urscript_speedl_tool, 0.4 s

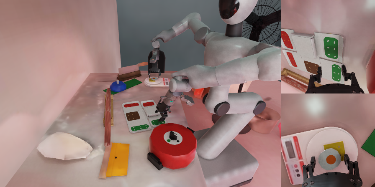R 111 582 1283, -5 94 -33, -98 1 18, 70. L 96 565 728, -27 90 35, 23 41 -88, 49. Camera 646, 0 51 86, 100 1 0

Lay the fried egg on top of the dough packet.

speedl(in_tool([-0.008, 0.000, 0.024, 0.00, 0.00, 0.00]), a=5) # right
rq_move(1) # right
speedl(in_tool([0.000, 0.000, 0.000, 0.00, 0.00, 0.00]), a=5) # left
rq_move(81) # left
